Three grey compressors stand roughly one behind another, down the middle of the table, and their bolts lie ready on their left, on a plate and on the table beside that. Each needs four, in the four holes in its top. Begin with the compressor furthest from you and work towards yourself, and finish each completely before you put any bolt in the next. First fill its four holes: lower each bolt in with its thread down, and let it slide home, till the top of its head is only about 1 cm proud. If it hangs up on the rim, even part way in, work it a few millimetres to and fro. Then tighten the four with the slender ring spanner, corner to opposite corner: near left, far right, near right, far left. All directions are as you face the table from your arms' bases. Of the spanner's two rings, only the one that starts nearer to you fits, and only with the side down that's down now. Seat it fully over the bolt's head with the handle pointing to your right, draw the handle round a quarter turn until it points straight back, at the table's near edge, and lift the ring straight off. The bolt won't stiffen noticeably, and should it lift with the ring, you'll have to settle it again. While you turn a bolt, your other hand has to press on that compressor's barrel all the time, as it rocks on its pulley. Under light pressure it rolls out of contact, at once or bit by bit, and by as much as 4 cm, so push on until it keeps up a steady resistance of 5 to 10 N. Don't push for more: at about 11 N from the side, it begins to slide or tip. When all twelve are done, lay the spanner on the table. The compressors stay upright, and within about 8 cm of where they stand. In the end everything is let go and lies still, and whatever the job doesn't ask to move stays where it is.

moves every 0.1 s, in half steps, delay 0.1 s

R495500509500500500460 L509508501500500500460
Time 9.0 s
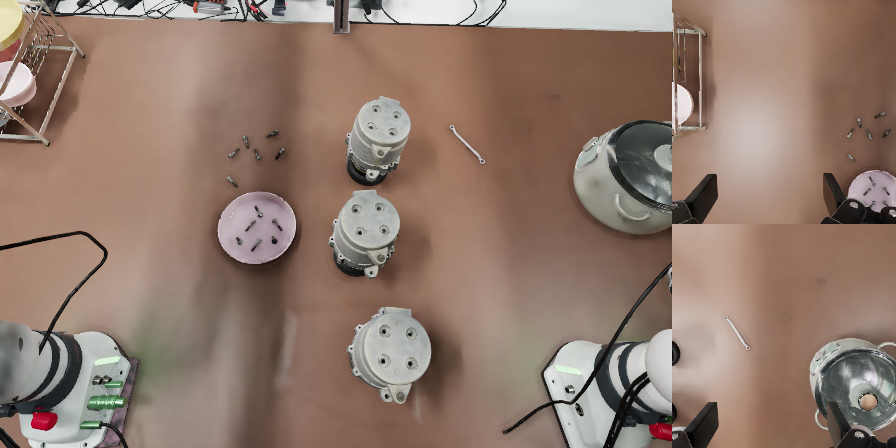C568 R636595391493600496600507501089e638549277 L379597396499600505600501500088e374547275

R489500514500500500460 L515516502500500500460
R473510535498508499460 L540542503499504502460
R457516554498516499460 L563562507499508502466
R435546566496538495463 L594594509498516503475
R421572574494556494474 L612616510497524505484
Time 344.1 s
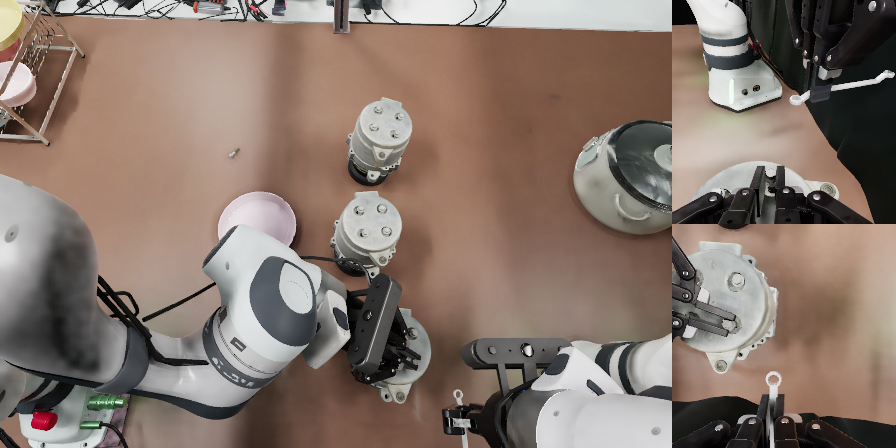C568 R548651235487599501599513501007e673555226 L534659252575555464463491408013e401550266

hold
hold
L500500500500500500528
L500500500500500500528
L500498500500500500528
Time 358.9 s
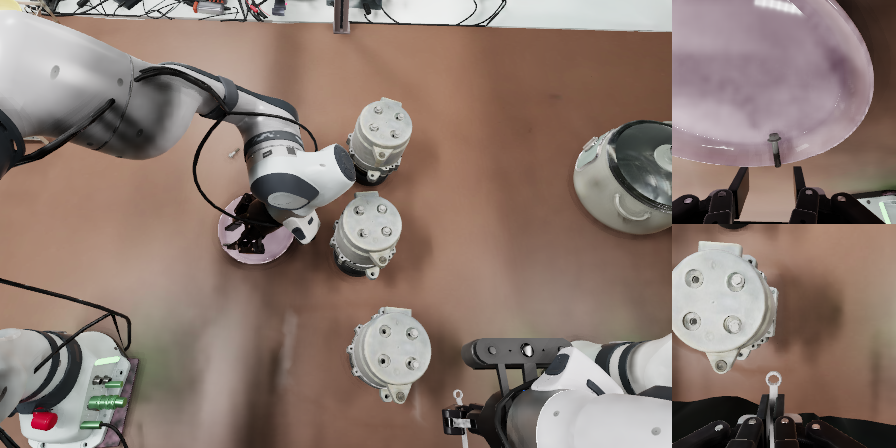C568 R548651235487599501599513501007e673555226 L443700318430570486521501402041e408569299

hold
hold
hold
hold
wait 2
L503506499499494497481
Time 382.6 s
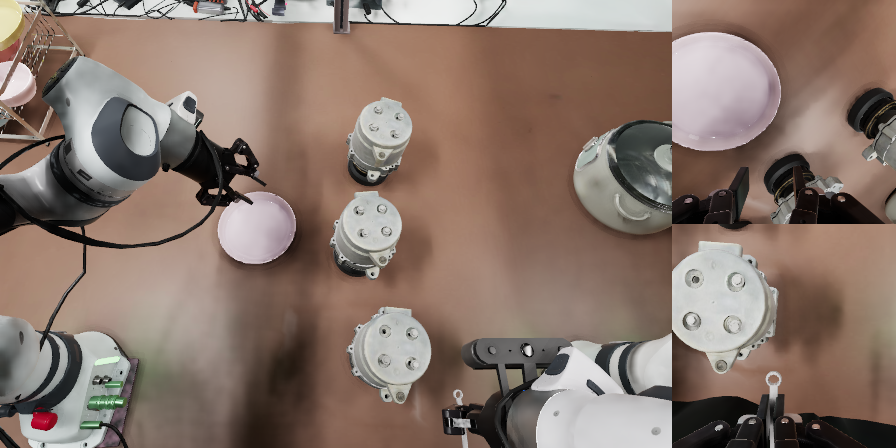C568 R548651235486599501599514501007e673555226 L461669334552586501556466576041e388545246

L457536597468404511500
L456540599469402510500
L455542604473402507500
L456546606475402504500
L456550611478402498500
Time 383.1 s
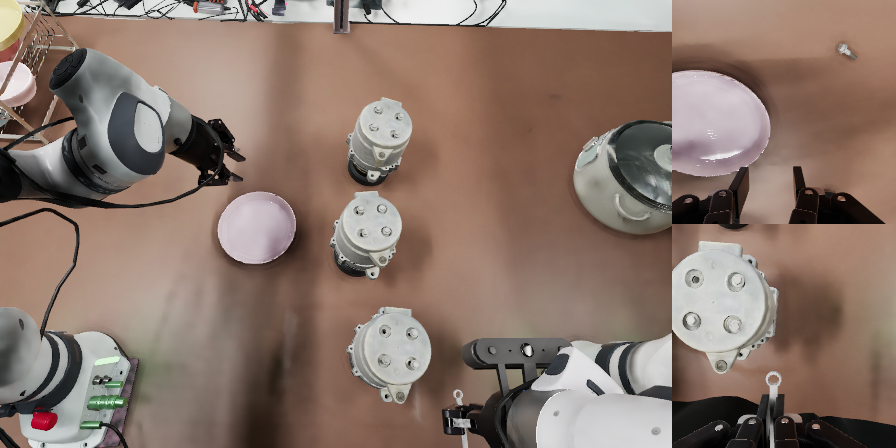C568 R548651235486599501599514501007e673555226 L450677351539591514501485599041e387545260

L456556611480402495500
L453564616483404493500
L451574619484406491500
L458580610487418490500
L468584597491430492500
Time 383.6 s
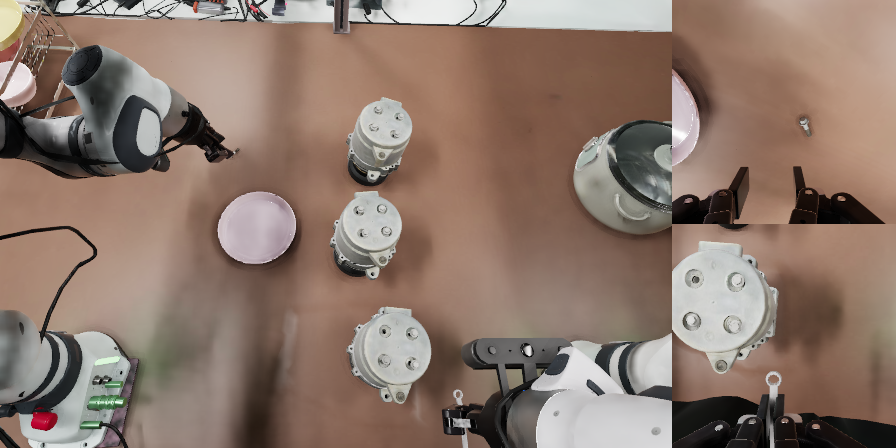C568 R548651235486599501599514501007e673555226 L437686370528593525443495582041e382549280

L481574575494448494500
L493564556498464496500
L501546538499478497500
L504534528501488498500
L505522519
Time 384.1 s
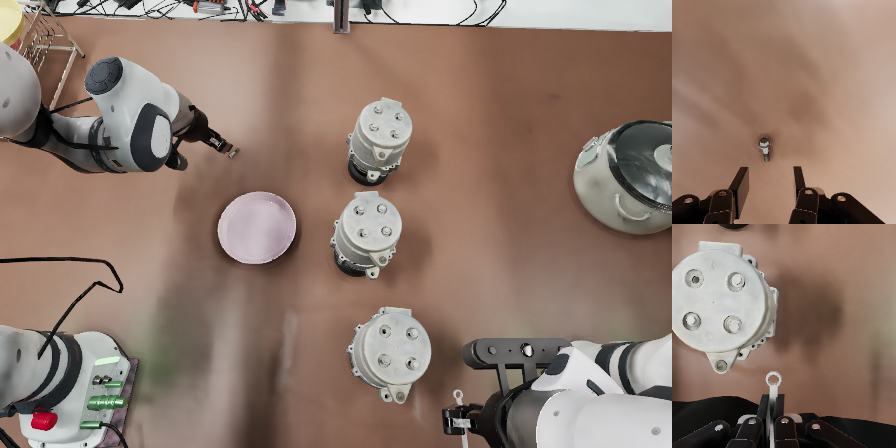C568 R548651235486599501599514501007e673555226 L432698381523593529422500563041e384557294

L504514516
L504508514
L505506512
L503504511e517504503
L504504509e517504503
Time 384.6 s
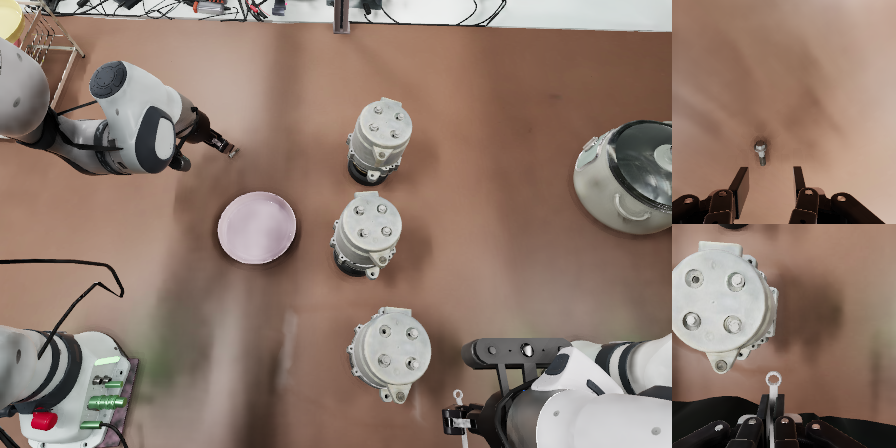C568 R548651235486599501599514501007e673555226 L432700382523593529421501561041e385558296

L504504509
L507504509
L503502511
L500502512
L501504510
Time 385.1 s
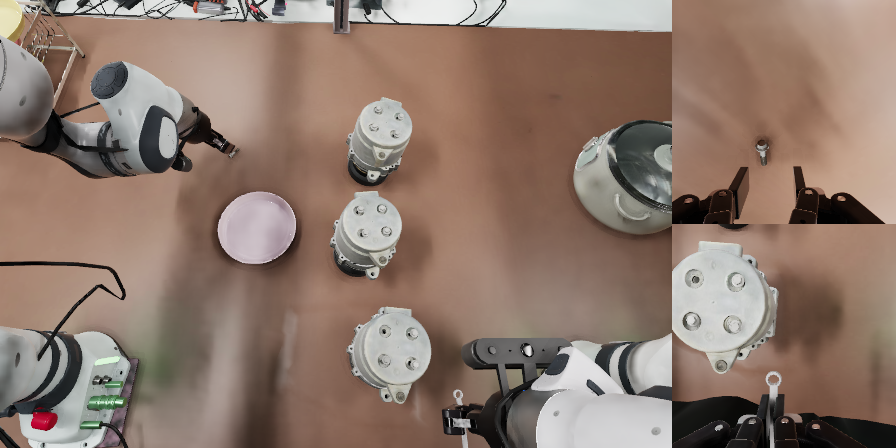C568 R548651235486599501599514501007e673555226 L433701382523593530420501560041e386558296

L501504510
L502504508
L502504508
L502504508
L502504508
L502504508
L502504508
L503502506
L501502505
hold
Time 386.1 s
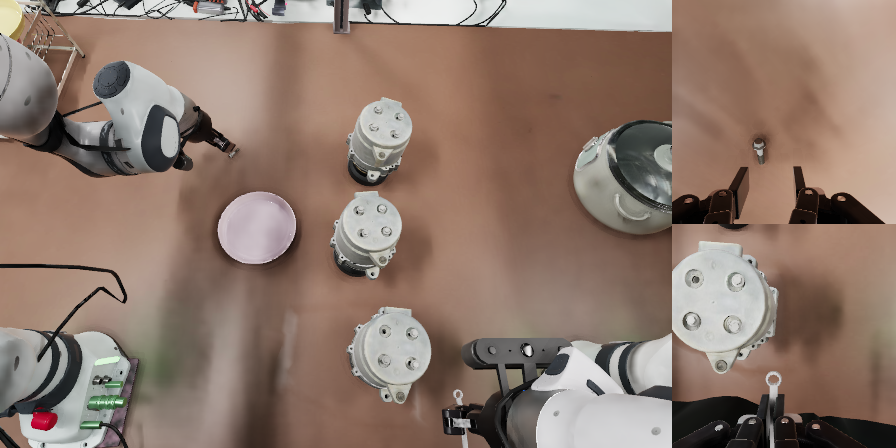C568 R548651235486599501599514501007e673555226 L433701383523593530421500561041e387559296

hold
hold
hold
hold
L501504494497500501486
L503508488497500501486
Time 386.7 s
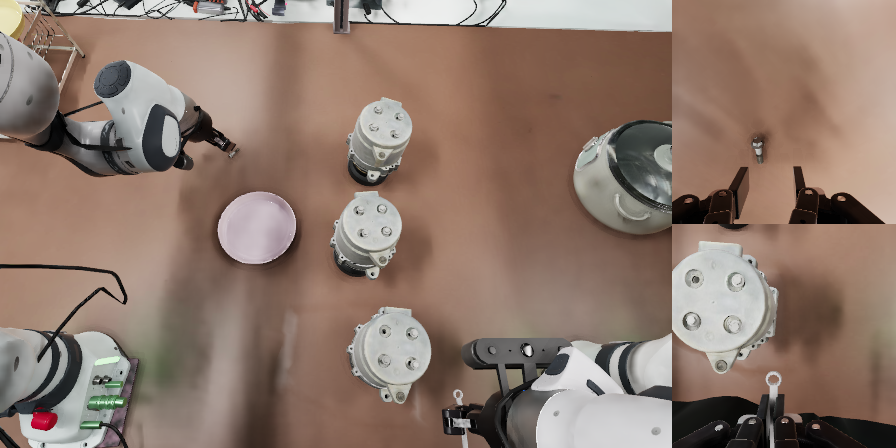C568 R548651235486599501599514501007e673555226 L433701383523593530421500561040e387559297

L508524479497500501489
L512540472
L508544475
L505542480
L503530488
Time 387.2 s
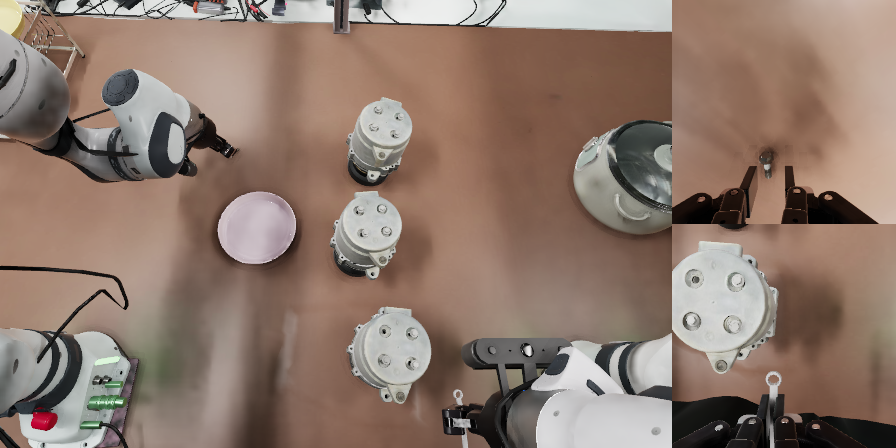C568 R548651235486599501599514501007e673555226 L434706381522593529421500562027e388561299

L502518492
L503508495
L504500498
L505498499
L505498499
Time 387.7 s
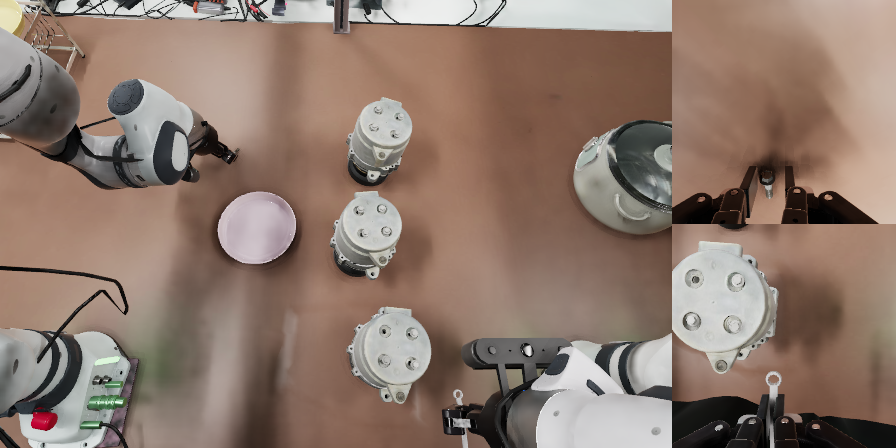C568 R548651235486599501599514501007e673555226 L434710380522593528421500561027e389563301

L505498499
L505498499
L505498499
L505498499
L504498498
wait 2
L497500498
L497500498
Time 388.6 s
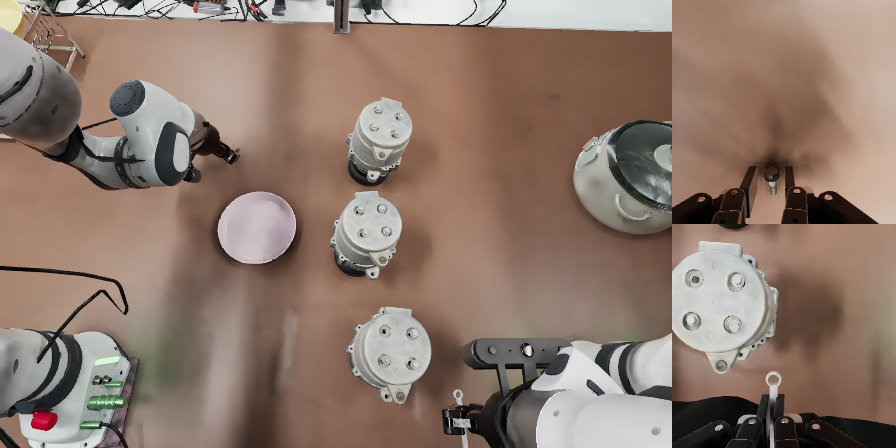C568 R548651235486599501599514501007e673555226 L435709379522593529421500562027e389563301

L497500498
L497500498
L497500498
L497500498
L497500498
hold
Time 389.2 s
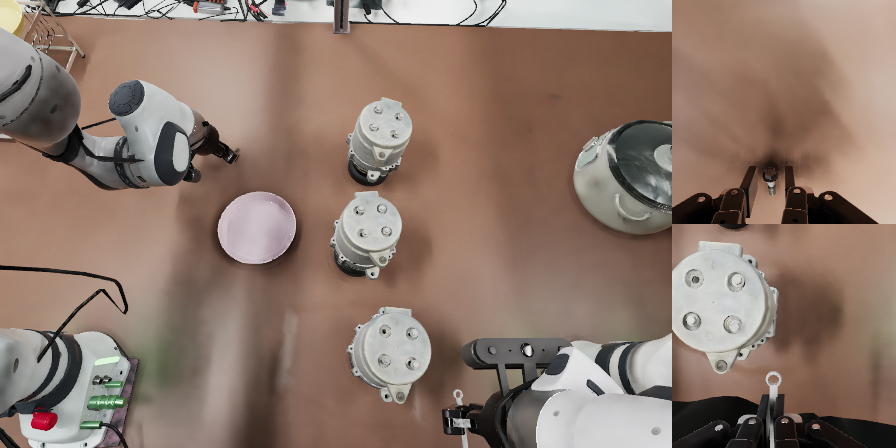C568 R548651235486599501599514501007e673555226 L435709380523593529421500561027e389563301

hold
hold
hold
hold
L499498497500500500473
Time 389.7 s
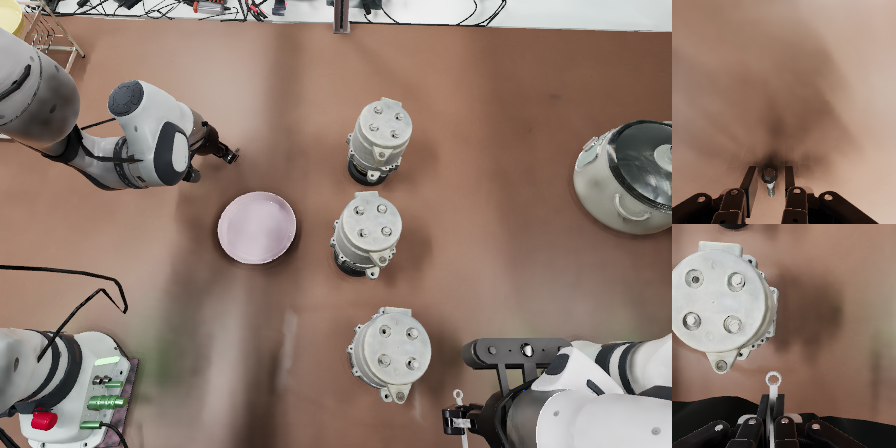C568 R548651235486599501599514501007e673555226 L434710379523593529421500561027e388563301

L501498498500500500473
L500498500500500500476
L500498500500500500485
L500498500500500500487
L500498500500500500487
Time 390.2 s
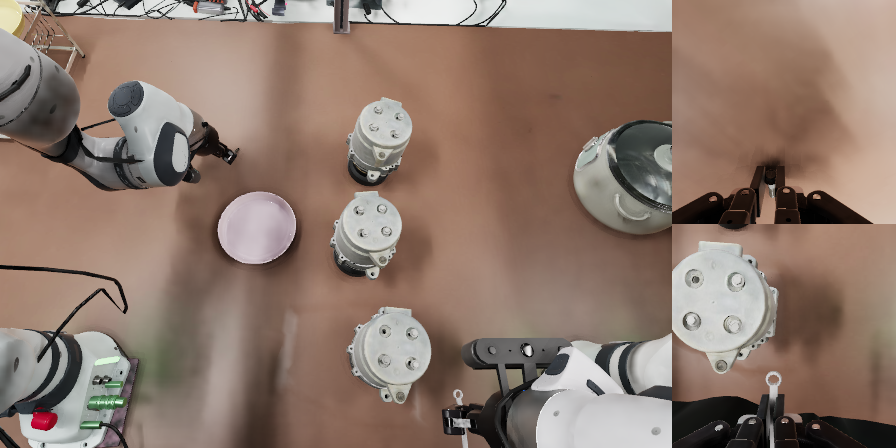C568 R548651235486599501599514501007e673555226 L435710379523593529421500561013e388563301

L500498500500500500487
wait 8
L500486500
L501476498
L511446493502512501490
L522418483502524504490
L545390464503550506490
L556372447503568511490
L564370435505584512490
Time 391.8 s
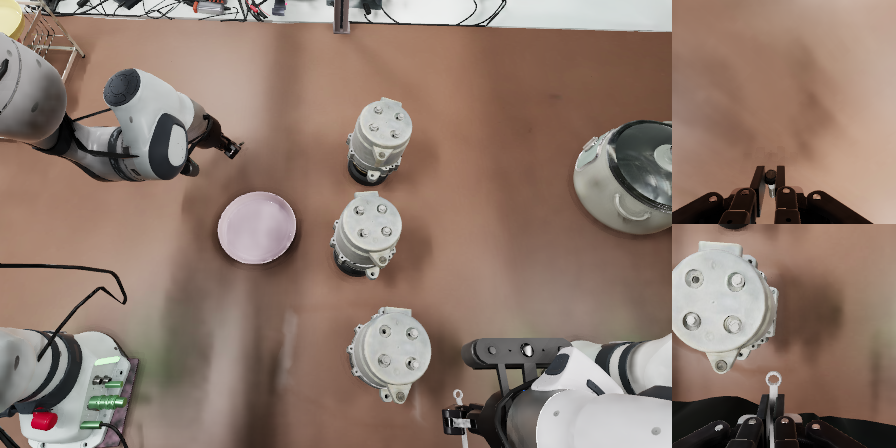C568 R548651235486599501599514501007e673555226 L441699379526592529430498571013e387558295

L565378429509590512490
L564392426512596512490
L565406425514598508490
L568416424515600506490
L570420428517600503490
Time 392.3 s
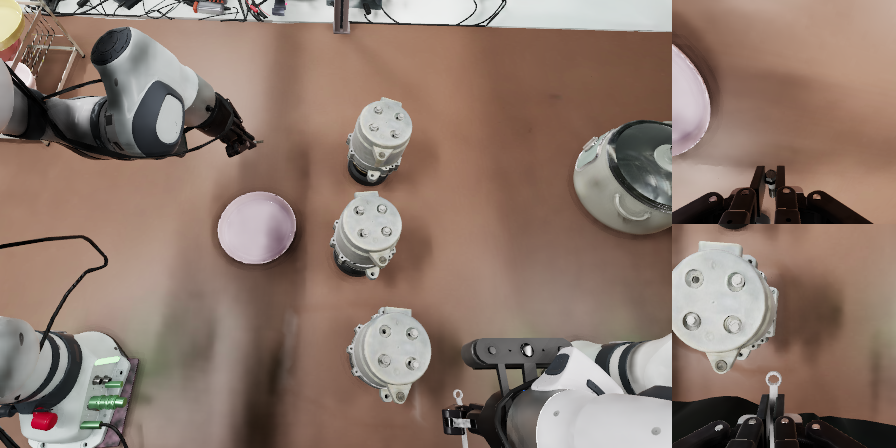C568 R548651235486599501599514501007e673555226 L455679367534592518480489597013e384549279

L573420431519602499490
L576420433521602496490
L576422433524602491490
L576424433525602489490
L576426431527602486490
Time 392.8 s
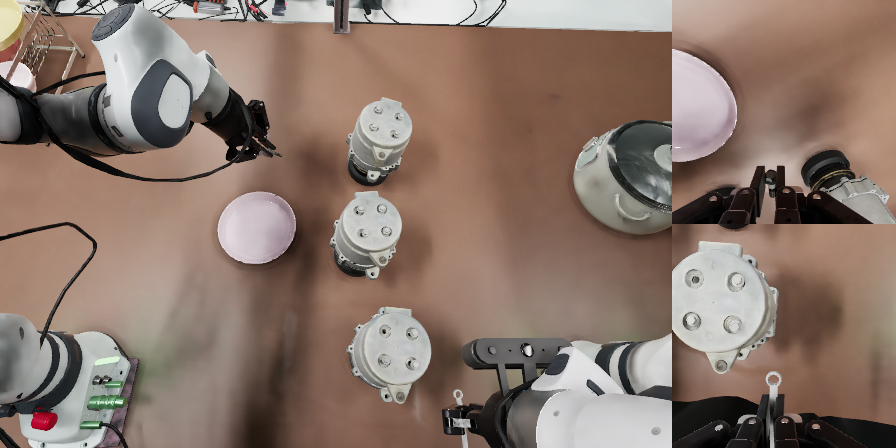C568 R548651235486599501599514501007e673555226 L469667355542591506541475588013e386546268

L578428427529600482490
L578430423531600479490
L578432418532600477490
L574436414534598474490
L572436413535598472490
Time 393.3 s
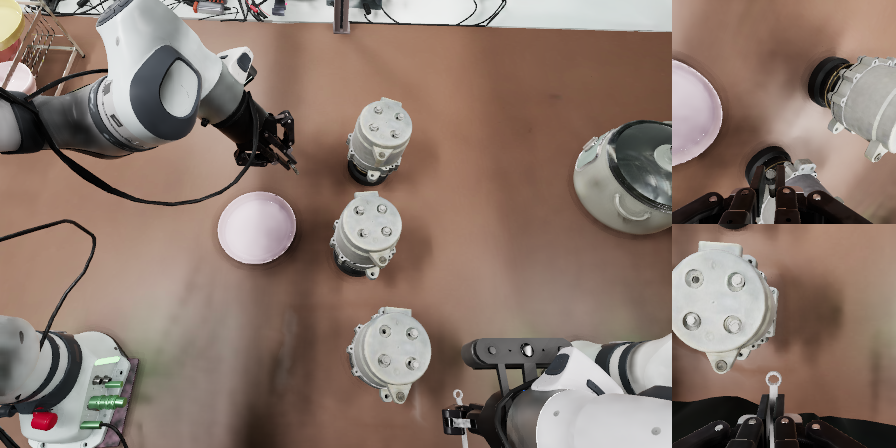C568 R548651235486599501599514501007e673555226 L481658341550587494580457541013e388545260

L567440410537596468490
L564440408538594467490
L560444403538592462490
L557446399539592461490
L552454392541590457490
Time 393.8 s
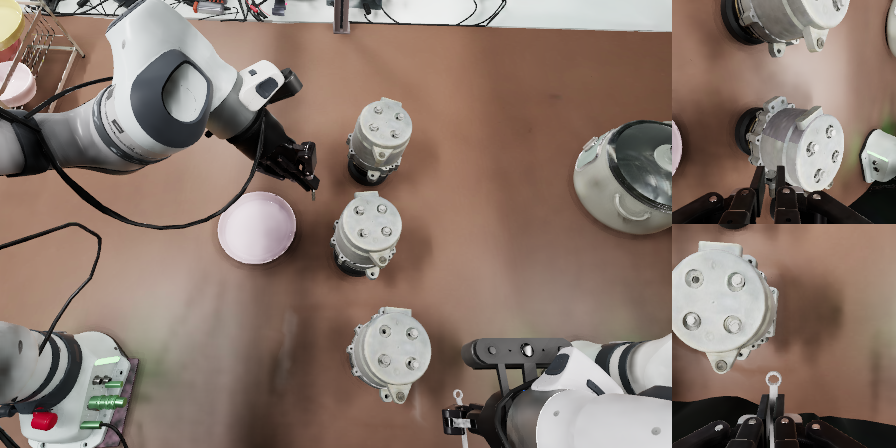C568 R548651235486599501599514501007e673555226 L493650325557580482577440479013e388545254

L547458388544588456490
L544464382545584455490
L540468377546582453490
L539472374546580450490
L538474372547578448490
